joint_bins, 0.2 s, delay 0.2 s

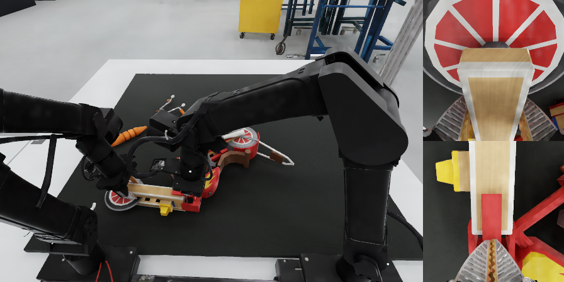R joints 68 110 79 -48 1 -19, 160 78 87, 10 17 -98, 99 -9 8, 0. L joints -1 73 35 -49 19 -85, 178 231 61, 2 -32 -95, 99 -11 6, 31. Camera -195 -3 566, 75 4 -66, 4 -100 -1

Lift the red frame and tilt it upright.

128 128 128 128 128 127 2 123 127 128 129 128 123 0
